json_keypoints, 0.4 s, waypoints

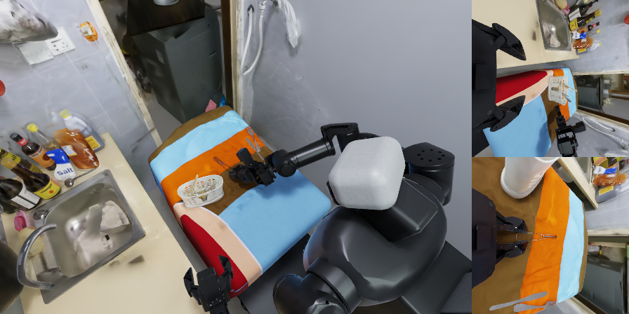R 561 -5 11, 70 14 -70, 19 -98 0, 21. L 263 338 179, 77 -21 -60, -27 -96 -1, 92. Camera 84 341 1032, 44 -34 -83, -61 -79 0
{"right": {"points": [476.9, -21.6, 95.1, 557.2, 14.7, 11.2, 564.9, -25.3, 11.1]}, "left": {"points": [170.2, 362.6, 250.8, 248.2, 283.6, 178.2, 278.1, 392.0, 179.6]}}

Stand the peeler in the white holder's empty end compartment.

{"right": {"points": [474.2, -22.7, 110.8, 555.0, 4.4, 25.8, 559.0, -15.2, 25.6]}}
